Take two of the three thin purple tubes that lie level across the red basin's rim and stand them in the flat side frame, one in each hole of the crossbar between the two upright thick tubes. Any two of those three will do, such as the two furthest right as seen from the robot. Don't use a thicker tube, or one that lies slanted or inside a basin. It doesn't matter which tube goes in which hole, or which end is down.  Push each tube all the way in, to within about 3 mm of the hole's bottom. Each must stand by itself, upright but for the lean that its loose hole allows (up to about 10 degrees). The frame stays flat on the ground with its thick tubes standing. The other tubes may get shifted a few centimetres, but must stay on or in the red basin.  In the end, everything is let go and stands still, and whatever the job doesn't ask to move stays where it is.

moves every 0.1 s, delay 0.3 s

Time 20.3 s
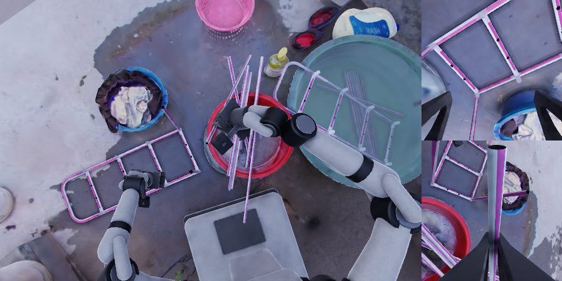C583 R500680286437577499443454569008e602645229 L438778243501599510400500509089e441671182

R478470520483510513493
R480472521483509513493
R481474521483509513493
R482487516483510513493
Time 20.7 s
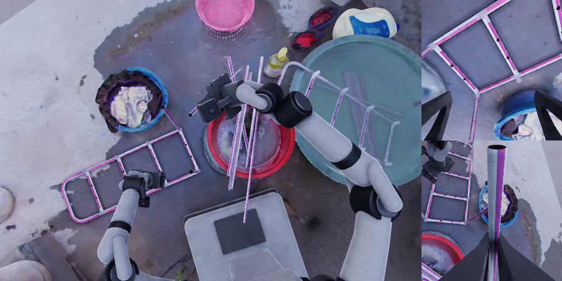C583 R491665297423564496465464586008e592646234 L438778243501599510400500509089e441671182

R484498512483509514493
R489521510483510514493
R495538509482511513493
R498555504482511513493
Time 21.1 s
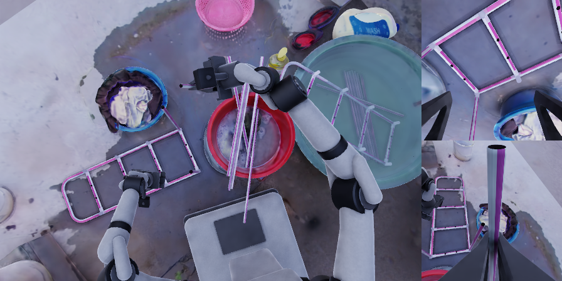C583 R484660305412548494482480596008e584652237 L438778243501599510400500509089e441671182

R501562503483511513493
R502565502483511512493
R501566502483510512493
R499563500486508512493
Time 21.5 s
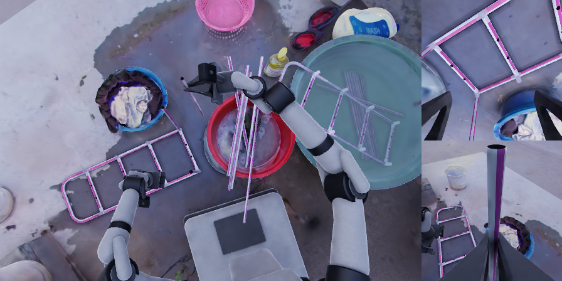C583 R482678307404529500501502600008e587666239 L438778243501599510400500509089e441671182

R499563499488507510493
R497561498492505507493
R498561499495503505493
R499551499498501502493
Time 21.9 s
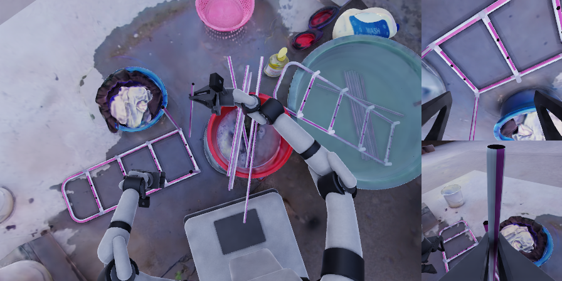C583 R483705308402516508512523597008e589685237 L438778243501599510400500509089e441671182

R498541498
R498523499
R497511499
R499500502
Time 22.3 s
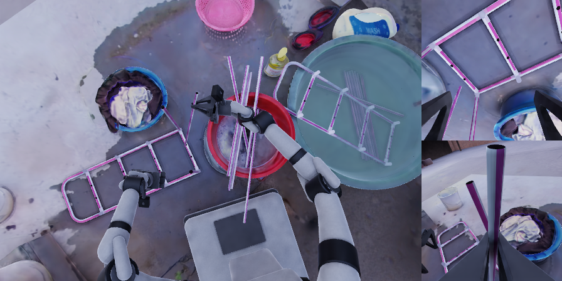C583 R483729308402514511515529595008e585696235 L438778243501599510400500509089e441671182

R500495503
R500493502
R500494502
R500494502
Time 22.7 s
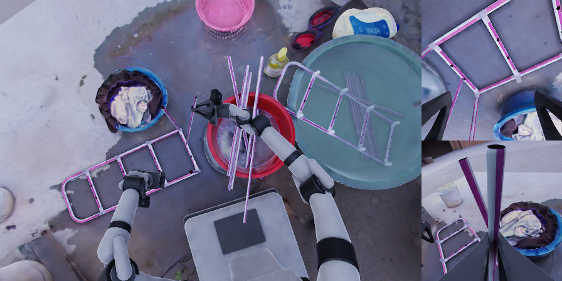C583 R483733308401514510514529595008e583699234 L438778243501599510400500509089e441671182

R500493502
R500495501
R500497501
R500498501
hold
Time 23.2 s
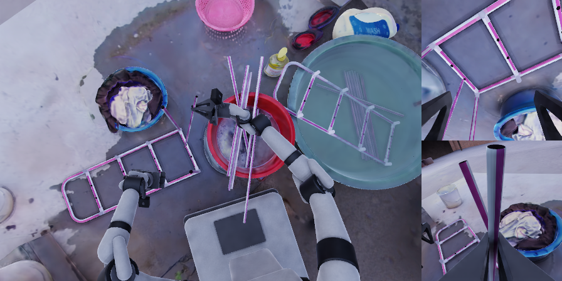C583 R483733308401513510514529595008e583698234 L438778243501599510400500509089e441671182

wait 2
R499502500
R499504500
R500505500
R500506501
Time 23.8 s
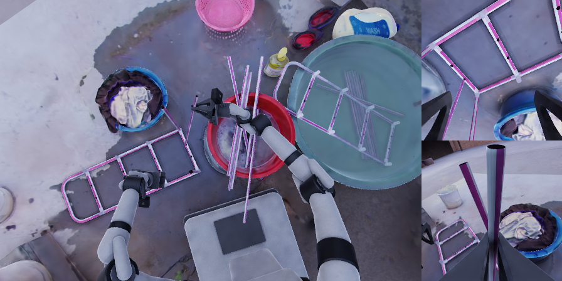C583 R482732308401512510513528595008e583699235 L438778243501599510400500509089e441671182

R500507501
R500506500
R501506501
R502505503
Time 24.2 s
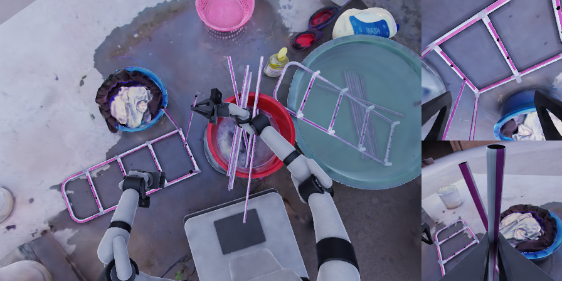C583 R482733308401512510513528595008e582699235 L438778243501599510400500509089e441671182

R502506502
R501505502
R501505502
R502506502
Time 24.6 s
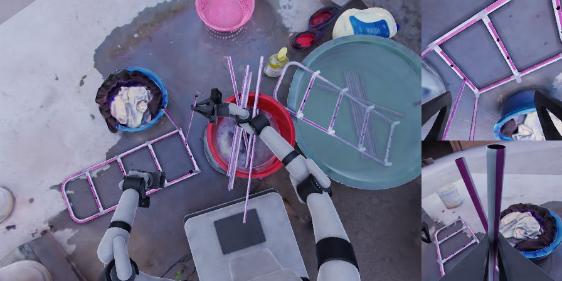C583 R482735309401512510513528595008e580699235 L438778243501599510400500509089e441671182

R502505502
R502506503
R501506503
R501505502
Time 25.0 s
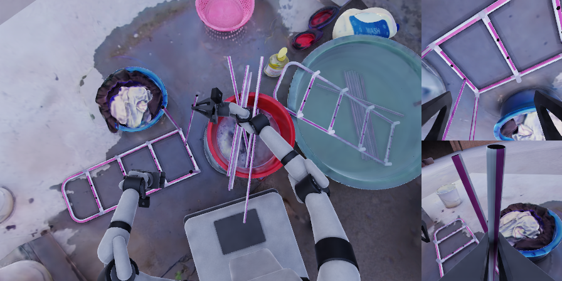C583 R483736310401512510513528595008e579699235 L438778243501599510400500509089e441671182

R501504501
R502505502
R502505503
R500500500
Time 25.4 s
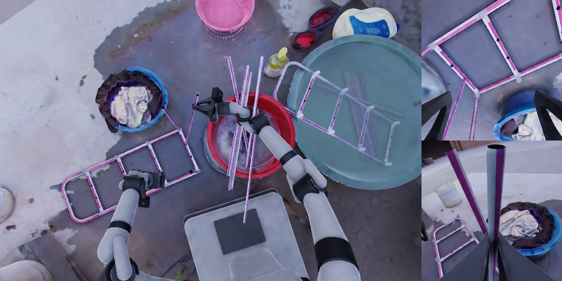C583 R483738311401512510513528595008e577699235 L438778243501599510400500509089e441671182

R500500500
hold
R501503500
R501503500
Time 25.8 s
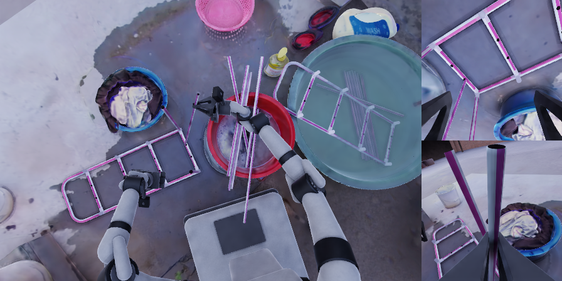C583 R483737311401511510513528595008e577699235 L438778243501599510400500509089e441671182

R501503500
R502503499
R503504497
R503504495
R502503495
R503505494
R503505494
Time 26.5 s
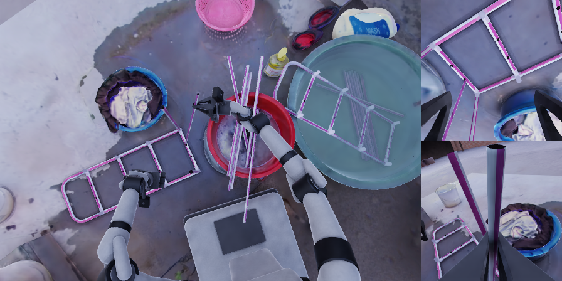C583 R484737311401511510513527596008e578699235 L438778243501599510400500509089e441671182

R502504497
R501504499
R500504499
R501504499
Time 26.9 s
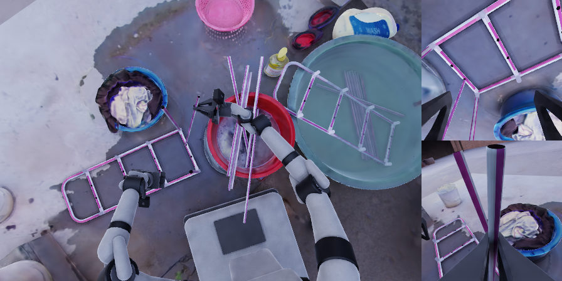C583 R484737309401511510513526596008e580700234 L438778243501599510400500509089e441671182

R501504499
R500503499
R500502499
hold
hold
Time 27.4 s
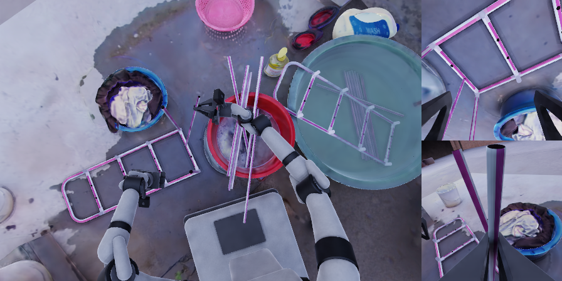C583 R484737309401512510513527595008e580700234 L438778243501599510400500509089e441671182

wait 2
R498501500
R497501501
R496501502
R496502502
R497502501
R500502501
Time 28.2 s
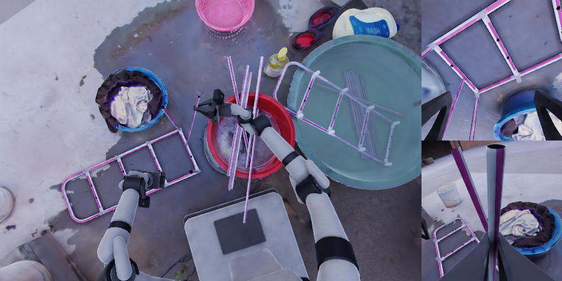C583 R484738309401512510513528595008e580700234 L438778243501599510400500509089e441671182

R503502502
R505502504
R505502504
R505502504
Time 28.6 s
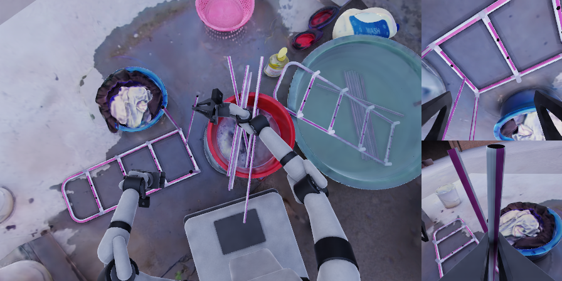C583 R483738310401512511514529595008e578700234 L438778243501599510400500509089e441671182

R503502503
R503501502
R502501501
R502501501
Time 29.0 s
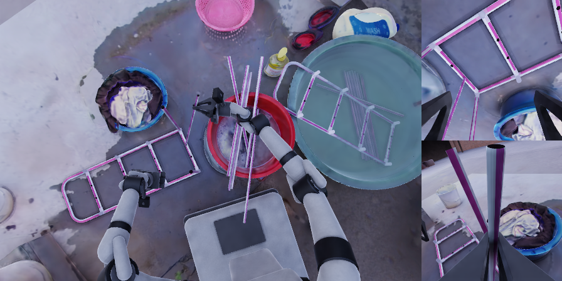C583 R484738311401511510513529595008e578700234 L438778243501599510400500509089e441671182

R502501501
R502501502
R502501501
R502501501
R502501501
R502501501
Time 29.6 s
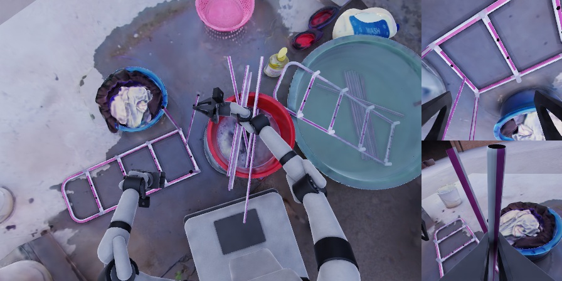C583 R484738311401512510513529595007e578700234 L438778243501599510400500509089e441671182

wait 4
R501498501
R502495502
R502492503
R500490502
R497487501
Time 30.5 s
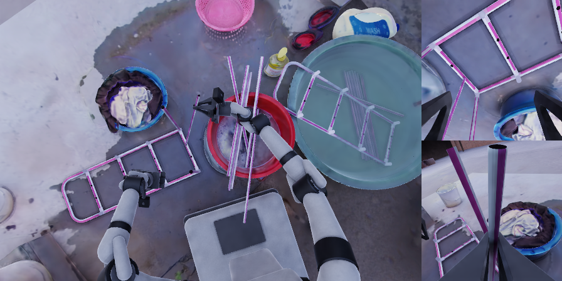C583 R485739311401512510513528595008e578700235 L438778243501599510400500509089e441671182

R497487502
R494489498
R491490494499499503493
R490492490499499503493
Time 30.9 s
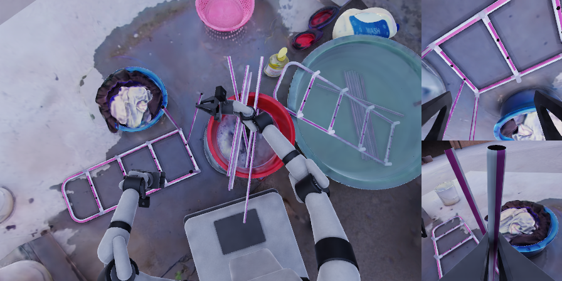C583 R487737313402514511514527595008e580699235 L438778243501599510400500509089e441671182

R490493489
R492495492
R494497495
R494497497
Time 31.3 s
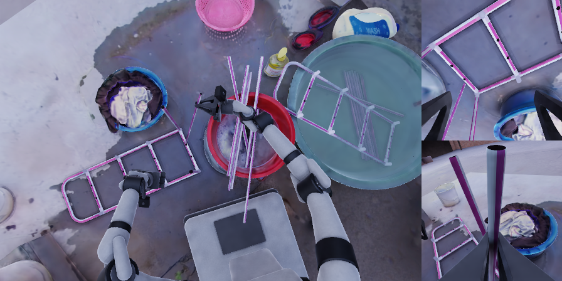C583 R485735311401512511513526596008e581699235 L438778243501599510400500509089e441671182

R494496496
R494496496
R495497497
R497499498
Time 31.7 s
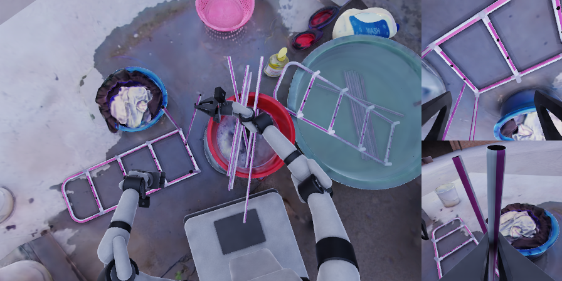C583 R485735311401512511514526595008e582699234 L438778243501599510400500509089e441671182

R498499499
hold
hold
hold
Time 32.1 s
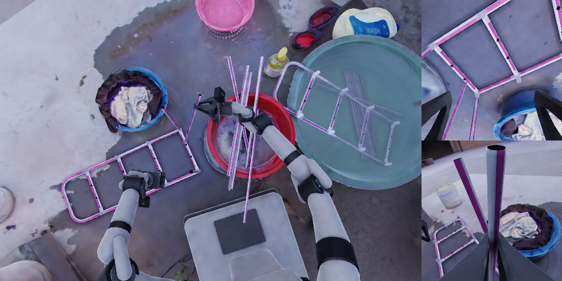C583 R485734310401512510513527595008e582699234 L438778243501599510400500509089e441671182

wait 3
R500501502
R500502504
R501502505
R502500505
R503500506
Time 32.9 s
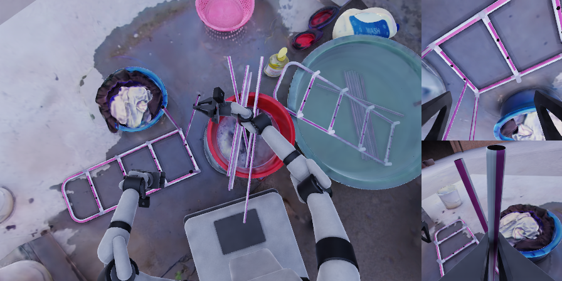C583 R484735310401512510513529595008e581699234 L438778243501599510400500509089e441671182

R503501505
R503500505
R503499505
R503500505
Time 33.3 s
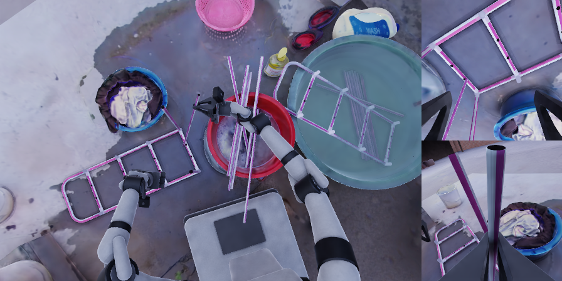C583 R484737311401512510513530595008e579699235 L438778243501599510400500509089e441671182

R503500505
R503500505
R503500506
R503500506
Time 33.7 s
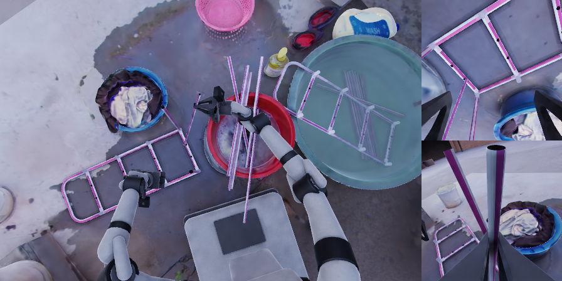C583 R485739312401512510513530595008e577699235 L438778243501599510400500509089e441671182

R503501505
R503502504
R500500500500500500493
R500500500
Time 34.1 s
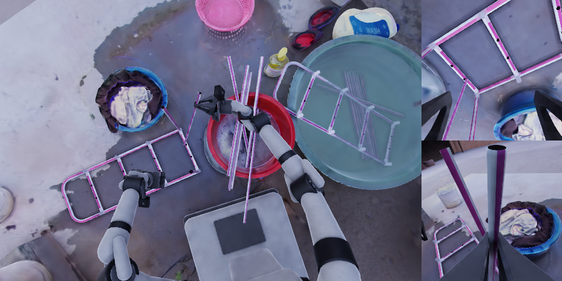C583 R485739313401511510513530595007e575699235 L438778243501599510400500509089e441671182

hold
R502501501
R503501502
R504501501
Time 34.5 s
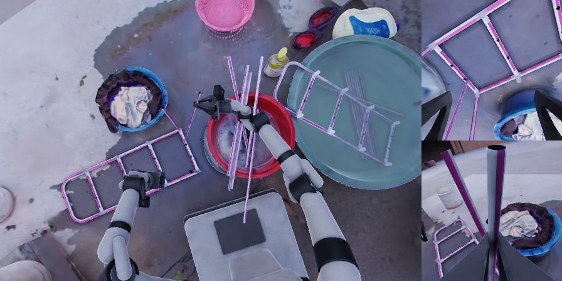C583 R484738313401511509512529595008e575699235 L438778243501599510400500509089e441671182

R505502499
R505501498
R505502497
R504502497
R504502497
R504502497
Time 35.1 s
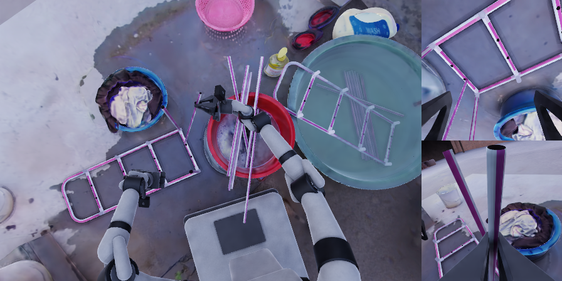C583 R486738312401511509512528595008e576699235 L438778243501599510400500509089e441671182

R504502497
R503502498
R501501499
hold
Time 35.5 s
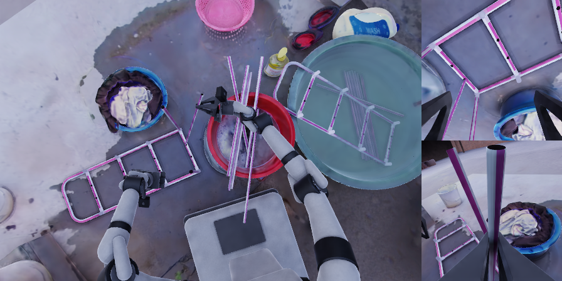C583 R487738311401511509512528595008e579700234 L438778243501599510400500509089e441671182

hold
hold
hold
hold
hold
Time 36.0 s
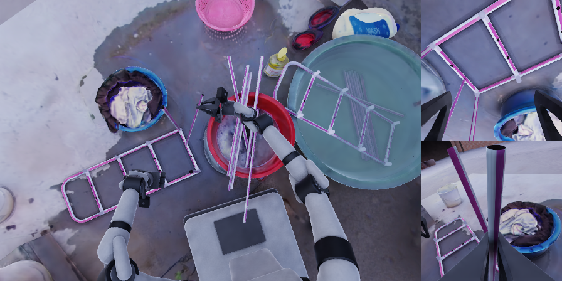C583 R487739311401511509512529595008e580700234 L438778243501599510400500509089e441671182

R501501500
R502501501
R502501502
R503501503
R503502504
R502500503
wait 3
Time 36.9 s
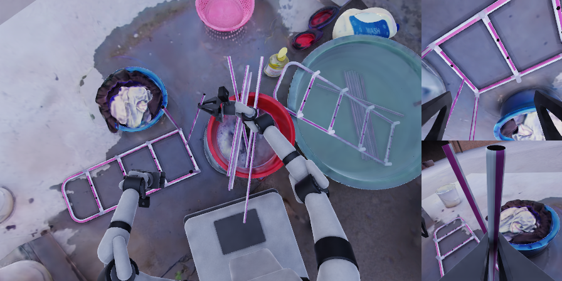C583 R489740312401511511514530594007e579700234 L438778243501599510400500509089e441671182

hold
hold
hold
R496499497501499499493
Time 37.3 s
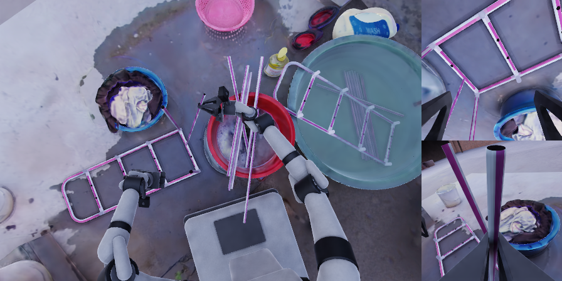C583 R488740312401511510513530595007e579700234 L438778243501599510400500509089e441671182

R493497493503498499493
R484494486506496497493
R477492478507494495493
R471492473509493494493
R469493471510493494493
